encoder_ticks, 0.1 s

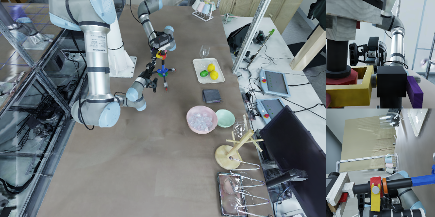R joints 16 -86 87 40 81 108, 317 -218 215, 34 94 -1, -12 3 -99, 36. L joints -27 -143 -52 -209 -129 -21, 314 -105 193, -33 -93 -19, -94 31 12, 27. Camera 439 -1150 1009, -3 58 -82, 100 6 0
2233,1067,3035,2508,2975,3275,36,1739,426,1458,-335,580,1808,27

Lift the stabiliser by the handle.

2234,1072,3034,2504,2976,3276,36,1730,438,1409,-306,575,1802,0
